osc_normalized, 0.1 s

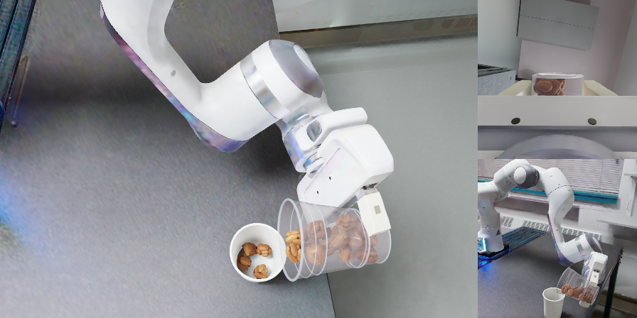R 704 -288 147, 22 -98 0, 16 3 99, 68. Camera 540 -390 580, 4 45 -89, 100 -8 0

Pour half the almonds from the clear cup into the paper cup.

[-0.003, 0.001, 0.009, -0.008, 0.003, 0.000, -0.63]
